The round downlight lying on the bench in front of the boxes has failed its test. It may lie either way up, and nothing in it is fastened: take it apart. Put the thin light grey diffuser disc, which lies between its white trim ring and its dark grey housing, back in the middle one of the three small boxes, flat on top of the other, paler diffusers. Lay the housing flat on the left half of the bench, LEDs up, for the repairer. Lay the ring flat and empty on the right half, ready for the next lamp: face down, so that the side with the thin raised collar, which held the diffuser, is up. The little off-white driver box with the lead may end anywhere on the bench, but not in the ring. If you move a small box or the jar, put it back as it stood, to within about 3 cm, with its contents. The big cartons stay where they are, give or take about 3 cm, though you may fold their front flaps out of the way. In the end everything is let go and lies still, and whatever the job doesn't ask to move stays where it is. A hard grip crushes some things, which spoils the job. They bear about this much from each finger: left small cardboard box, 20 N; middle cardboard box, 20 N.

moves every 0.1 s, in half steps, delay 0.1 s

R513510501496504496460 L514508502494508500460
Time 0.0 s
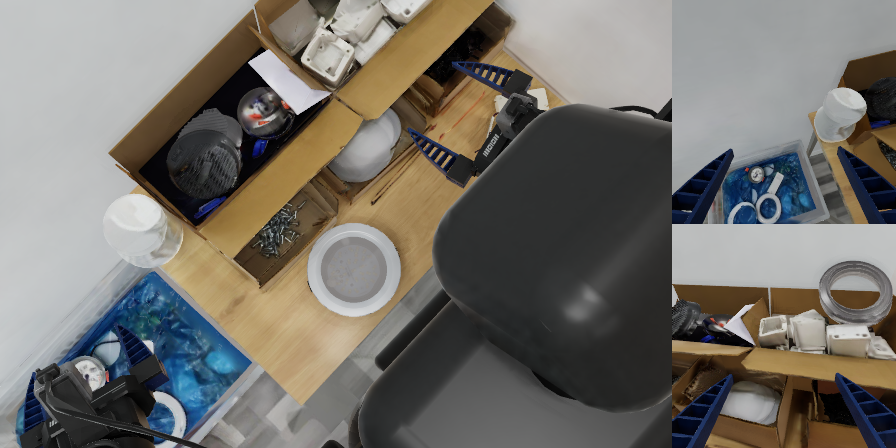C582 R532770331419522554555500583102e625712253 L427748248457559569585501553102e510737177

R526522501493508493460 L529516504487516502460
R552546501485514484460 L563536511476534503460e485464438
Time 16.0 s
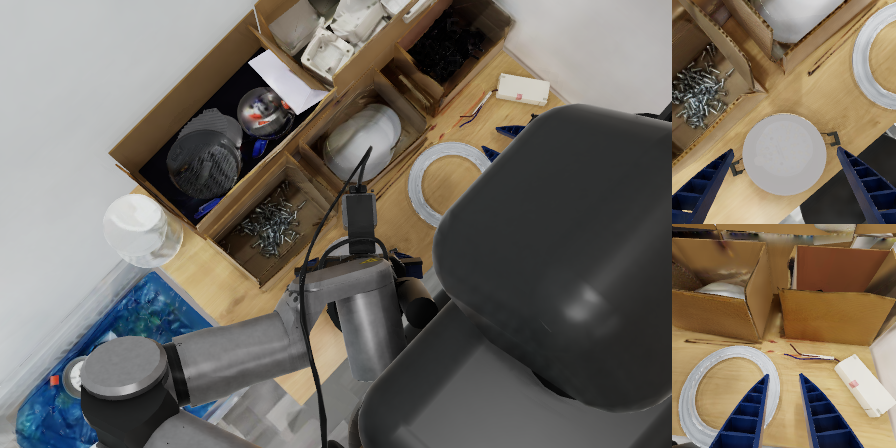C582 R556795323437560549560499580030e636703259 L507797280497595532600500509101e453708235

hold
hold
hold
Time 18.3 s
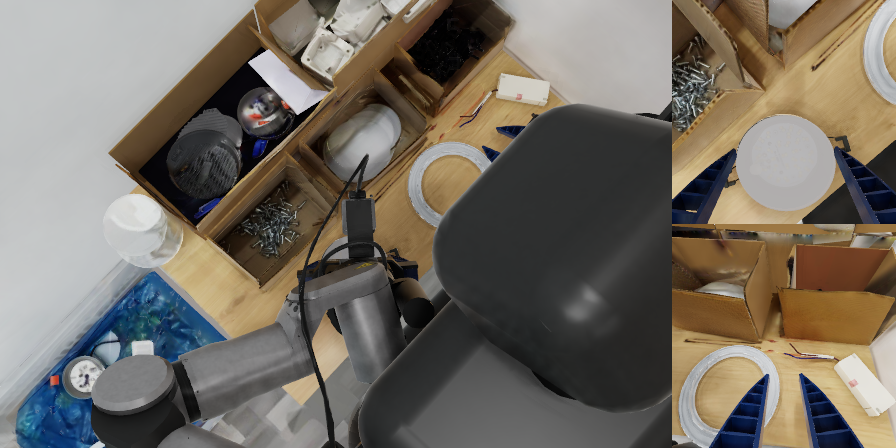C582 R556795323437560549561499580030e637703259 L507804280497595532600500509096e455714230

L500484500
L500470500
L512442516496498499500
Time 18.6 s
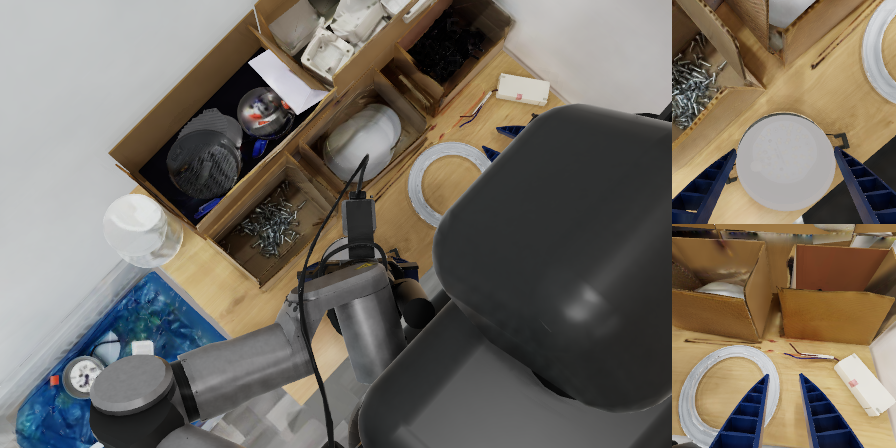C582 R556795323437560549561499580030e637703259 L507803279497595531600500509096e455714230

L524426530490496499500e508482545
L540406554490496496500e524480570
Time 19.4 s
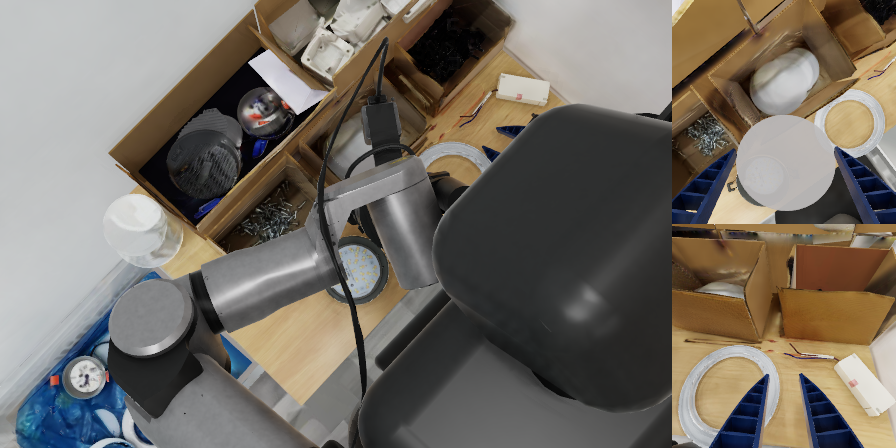C582 R556795323437560549561499580030e637703259 L513777306493594534598500520096e462706251

L486516611510494504500
L495510584506496500500
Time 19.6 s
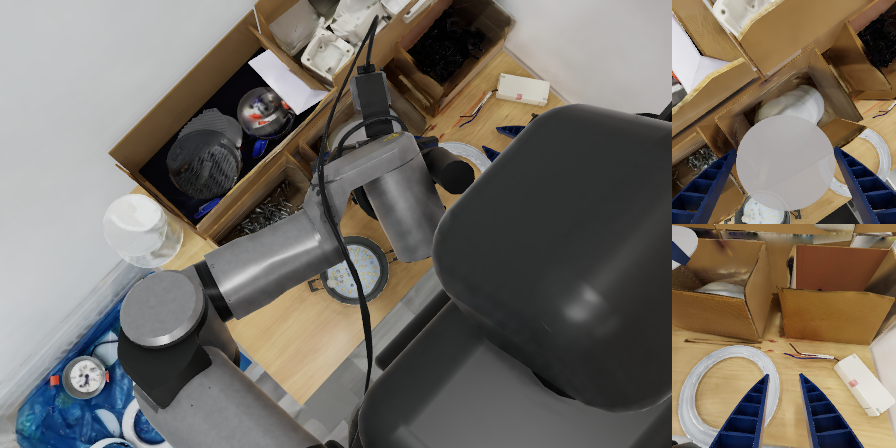C582 R556795323437560549561499580030e637703259 L510779318491591540597500522096e465706253

L497504554
L500502524
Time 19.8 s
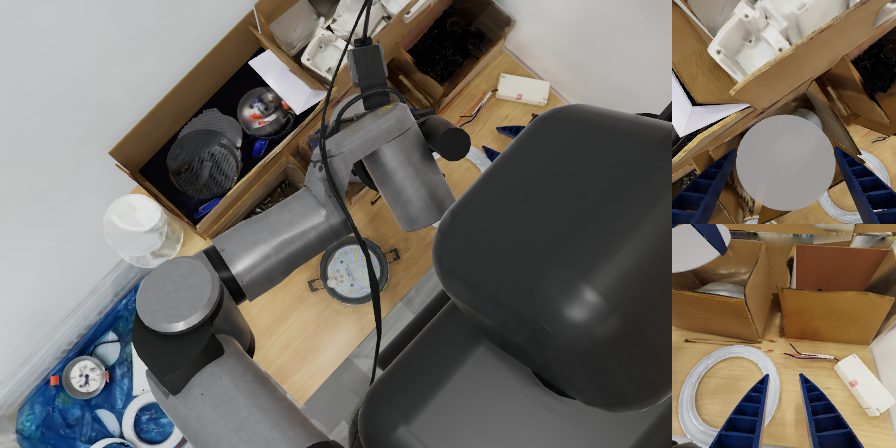C582 R556795323437560549561499580030e637703259 L509780326490591541597500524096e468706256

L502498510
hold
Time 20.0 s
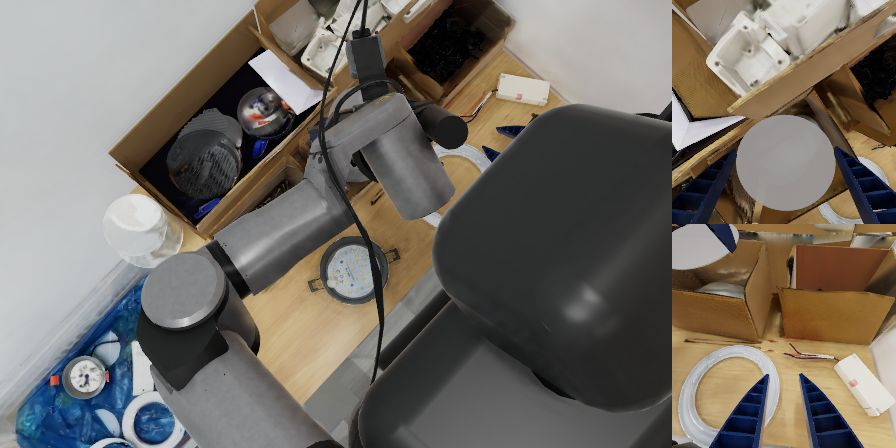C582 R556795323437560549561499580030e637703259 L509780328490591541597500524096e469706257

hold
L501506496
L498514490
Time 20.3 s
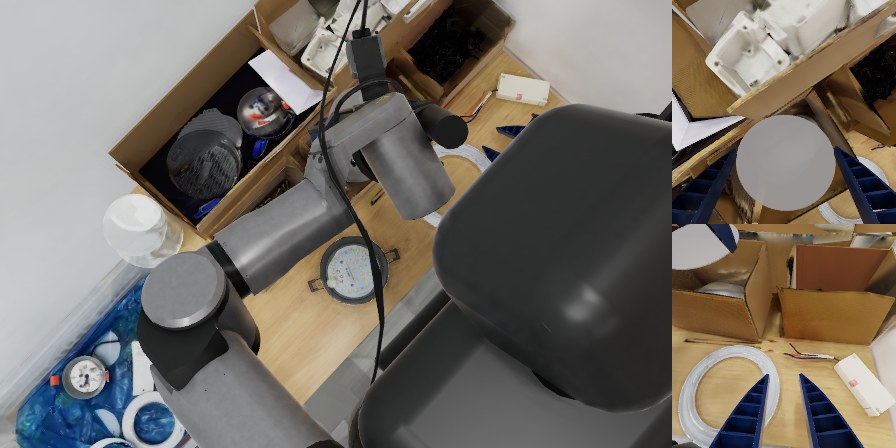C582 R556795323437560549561499580030e637703259 L509780328490591541597500524096e469706257

L497532492
L497544495
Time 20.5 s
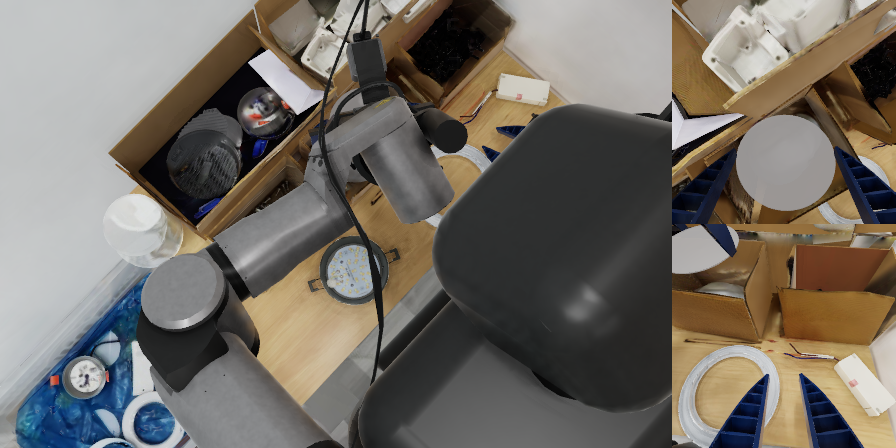C582 R556795323437560549561499580030e637703259 L509782327491591541597499524096e469707256

L498550496
L501550496
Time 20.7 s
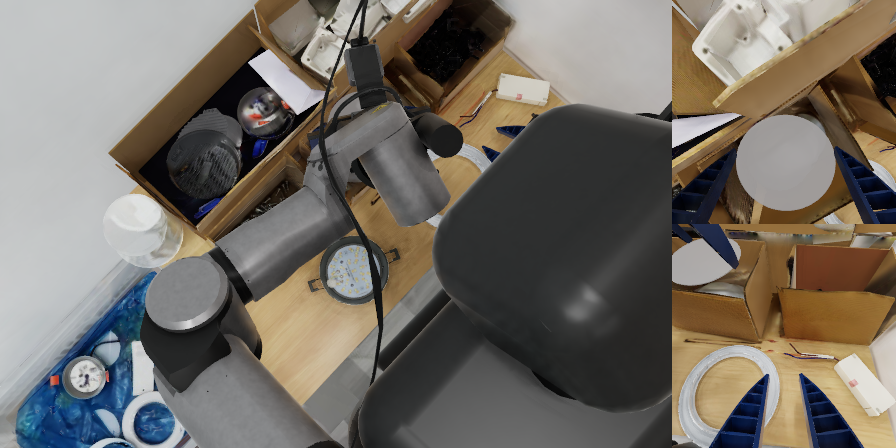C582 R556795323437560549561499580030e637703259 L509787327490590541597499524096e470709255

L500542497
L501536496
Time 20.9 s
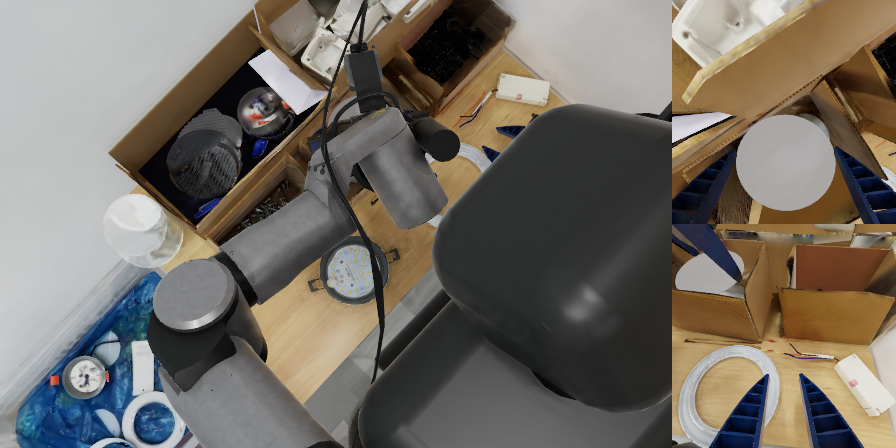C582 R556795323437560549561499580030e637703259 L509791327490591541597499524096e471711255

L500520497
L501508496
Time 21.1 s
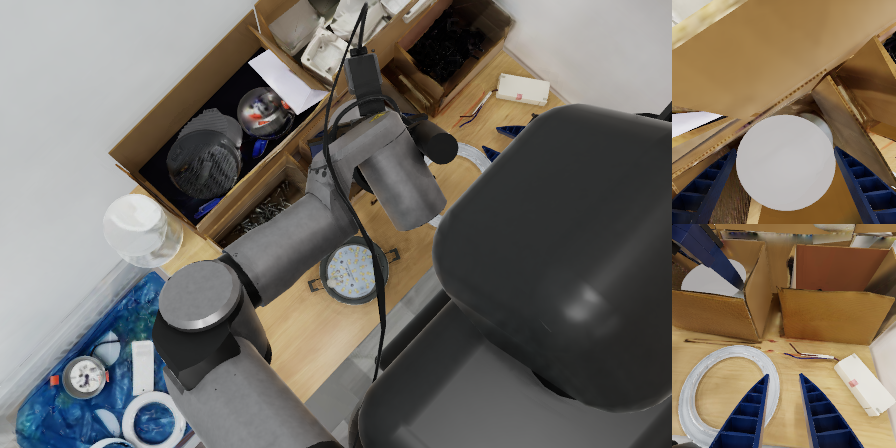C582 R556795323437560549561499580030e637703259 L509794327490591541597499524096e472712254

hold
hold
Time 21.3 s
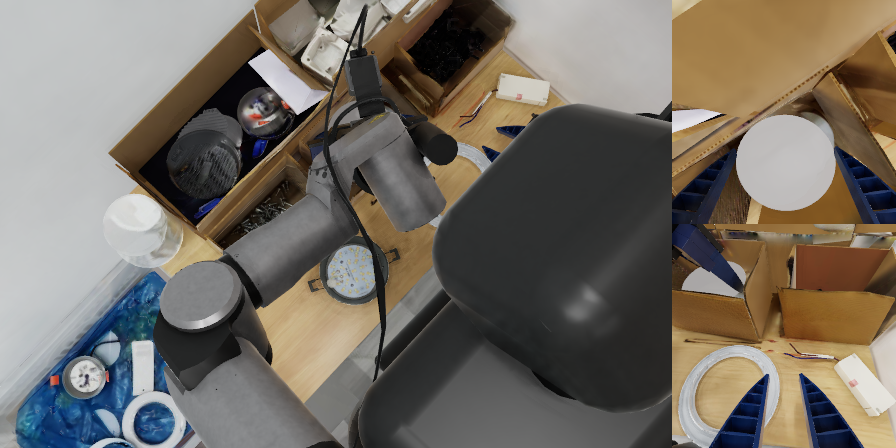C582 R556795323437560549561499580030e637703259 L509794327490591541597500524096e472712254

L501502499500498500514
L501502499500498500507
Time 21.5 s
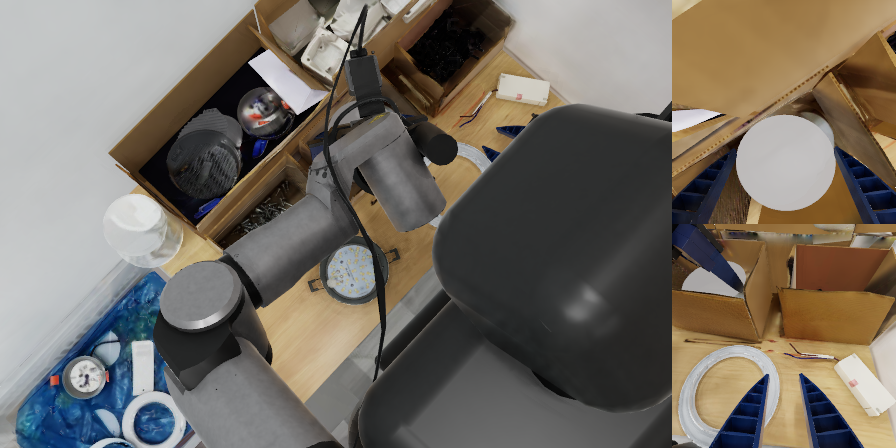C582 R556795323437560549561499580030e637703259 L509794327490591541597500524096e472712254

L501502499500500500505
hold
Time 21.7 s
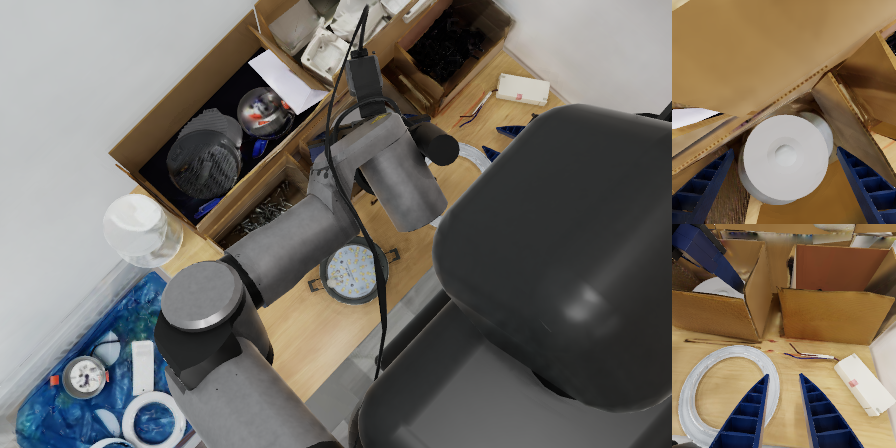C582 R556795323437560549561499580030e637703259 L509794327490591541597499524101e472712254

hold
hold
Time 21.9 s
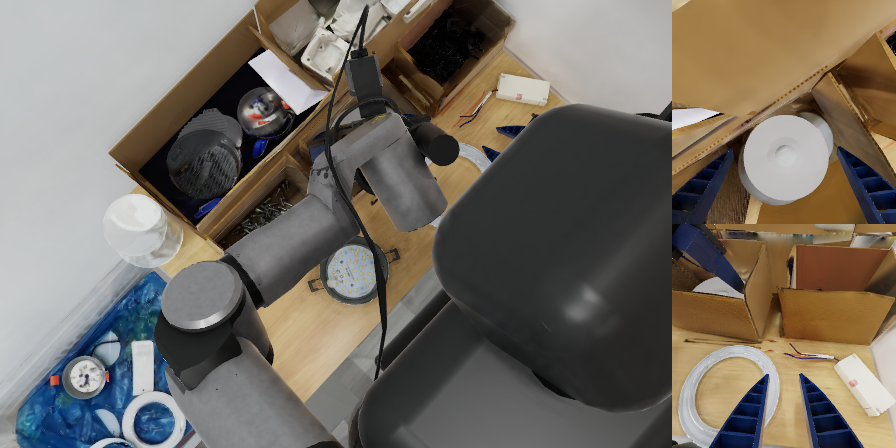C582 R556795323437560549561499580030e637703259 L509794327490591541597499524101e472712254

L500488500
L500476500
L497450503
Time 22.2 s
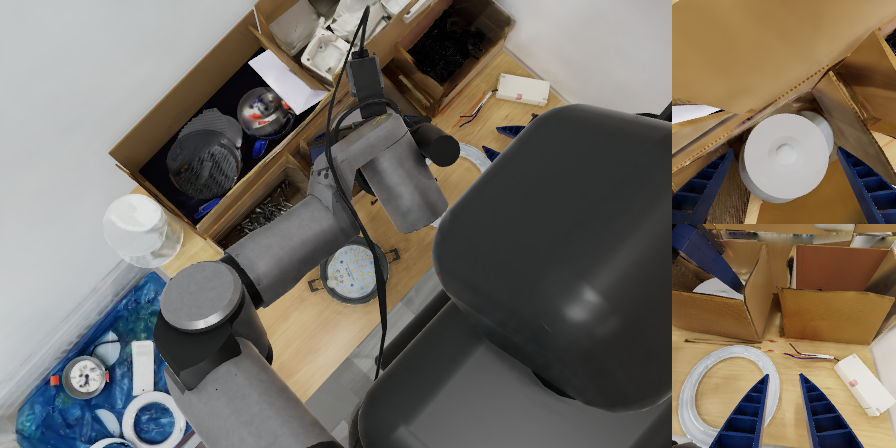C582 R556795323437560549561499580030e637703259 L510793326490591541597500524101e472712254

L496430504
L499420504
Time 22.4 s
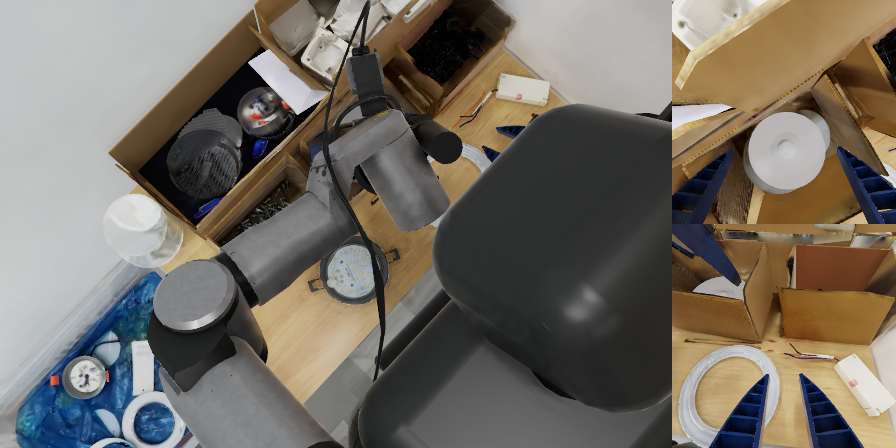C582 R556795323437560549561499580030e637703259 L509788326490591540597500524101e470710255

L500420500
L500438500
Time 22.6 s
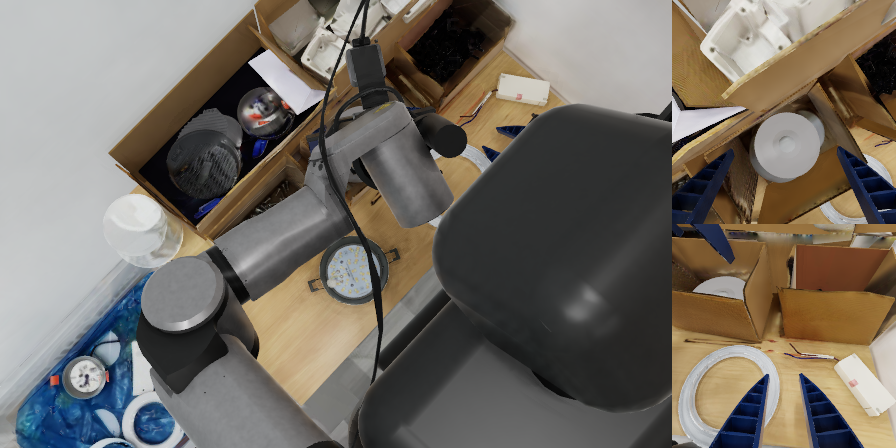C582 R556795323437560549561499580030e637703259 L510781326490591541597500524101e468706256

L499454501
L499476501
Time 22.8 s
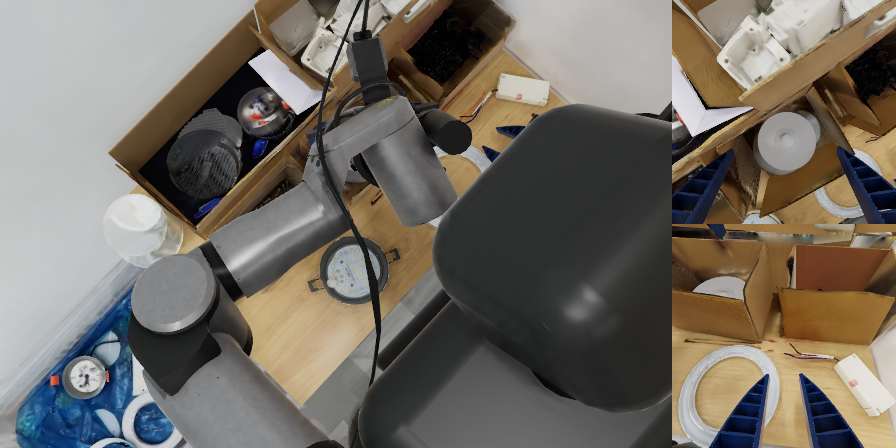C582 R556795323437560549561499580030e637703259 L510775325490591541597500524101e467704256

L499490504
L499496501
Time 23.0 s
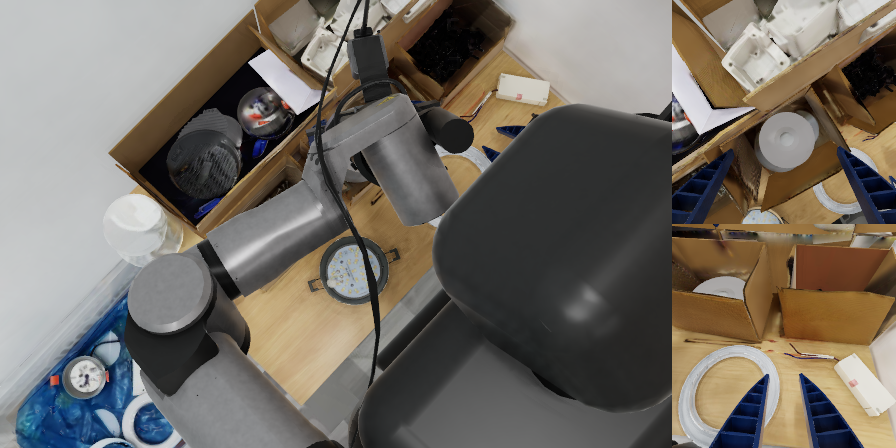C582 R556795323437560549561499580030e637703259 L510774325490591541597499524101e467703256

L499496501
L499496501
L499496501
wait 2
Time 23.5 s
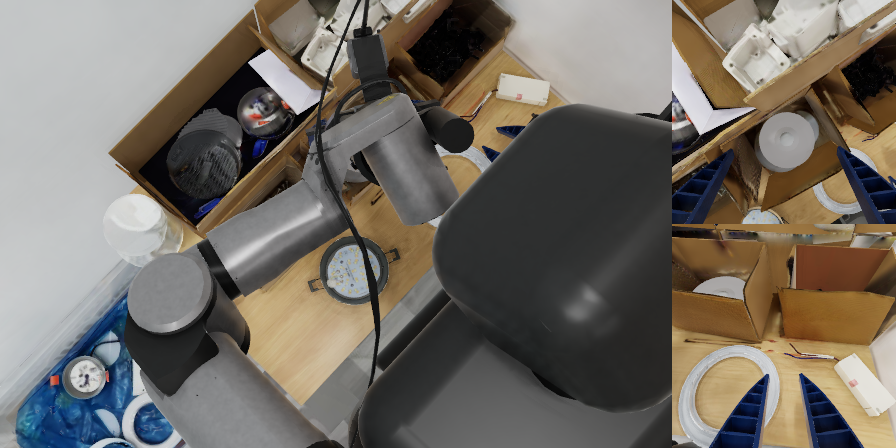C582 R556795323437560549561499580030e637703259 L510773326490591541597499524101e467703256

hold
hold
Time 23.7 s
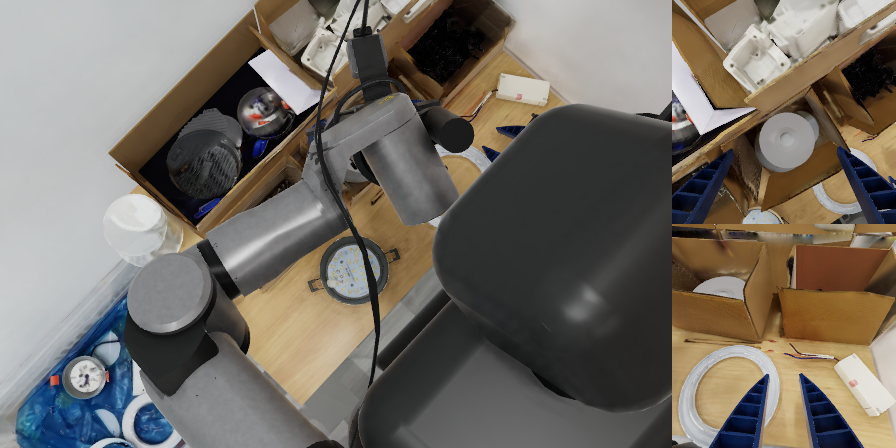C582 R556795323437560549561499580030e637703259 L510773326490591541597499524101e467703256

hold
hold
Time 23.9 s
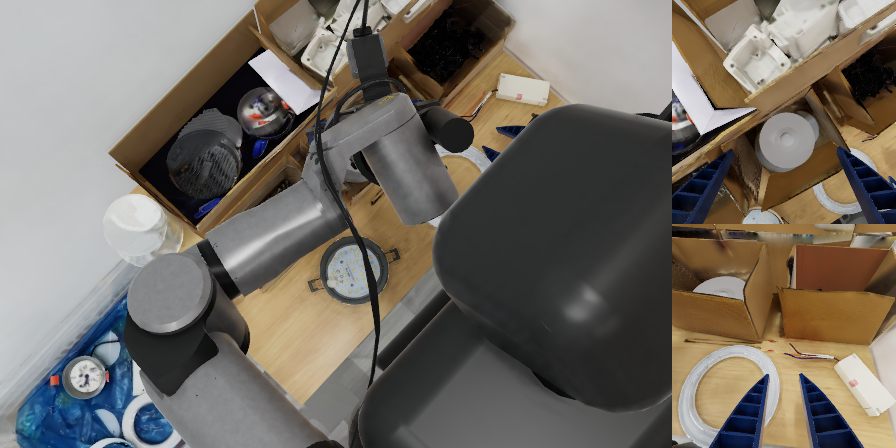C582 R556795323437560549561499580030e637703259 L510773326490591541597499524101e467703256

hold
hold
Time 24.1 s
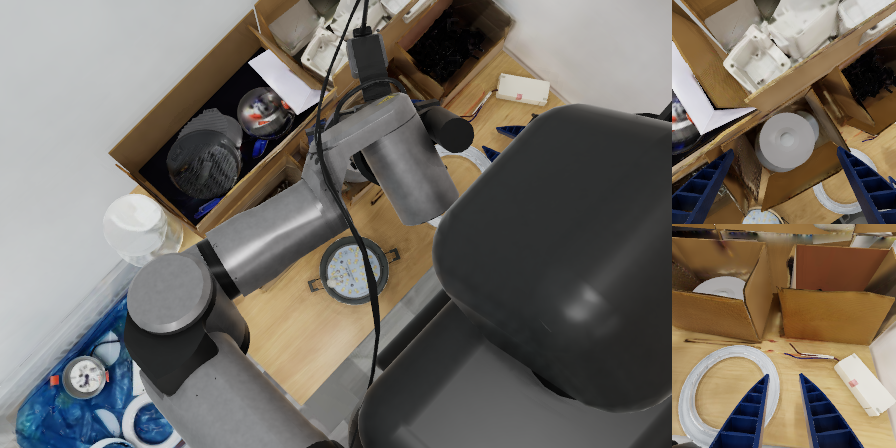C582 R556795323437560549561499580030e637703259 L510773326490591541597499524101e467703256

hold
hold
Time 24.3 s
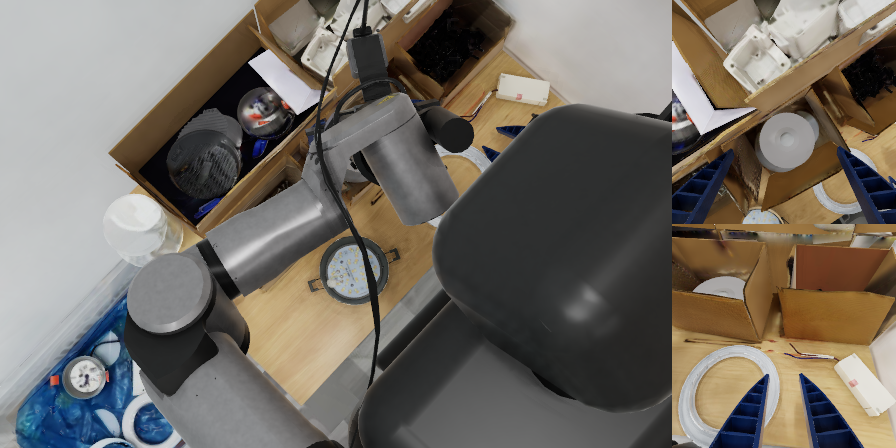C582 R556795323437560549561499580030e637703259 L510773326490591541597499524101e467703256

hold
hold
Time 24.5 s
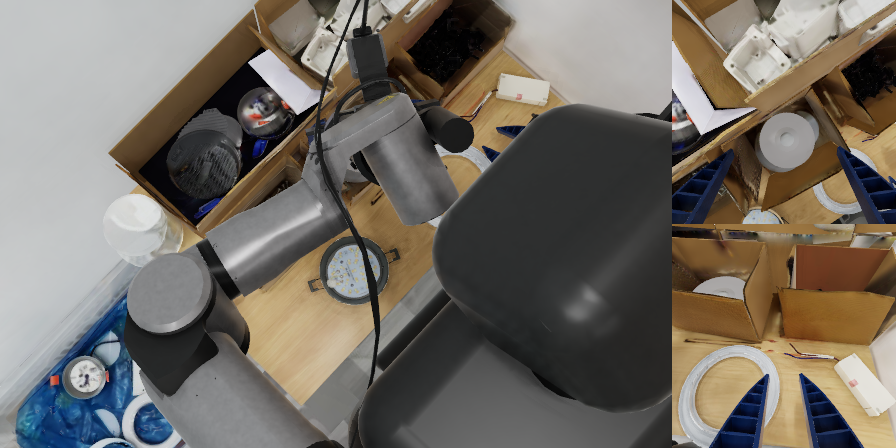C582 R556795323437560549561499580030e637703259 L510773326490591541597499524101e467703256

hold
hold
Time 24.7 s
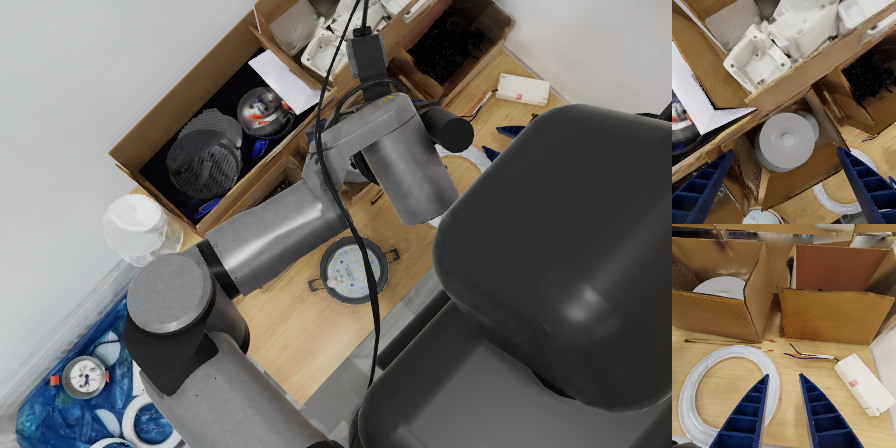C582 R556795323437560549561499580030e637703259 L510773326490591541597499524101e467703256

done
